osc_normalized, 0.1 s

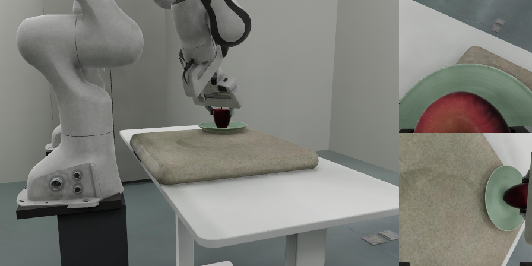R 349 -29 220, 35 36 -87, 60 63 50, 78. L 464 179 117, 38 30 -87, 62 -79 0, 66. Camera 18 -1091 302, 27 94 -19, 96 -27 -1

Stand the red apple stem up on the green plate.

[0.000, 0.000, 0.000, 0.000, 0.000, 0.000, -1.00, 0.000, 0.000, 0.000, 0.000, 0.000, 0.000, -0.56]
